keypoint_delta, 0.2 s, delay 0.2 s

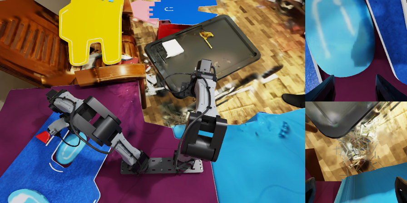R 196 708 426, 7 95 32, 97 0 -23, 98. L -401 765 265, -24 94 -24, -74 -2 68, 50. Camera 838, -2 88 48, 100 2 0

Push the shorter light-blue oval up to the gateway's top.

R500500500495500501504500499 L508523539503498468530494489
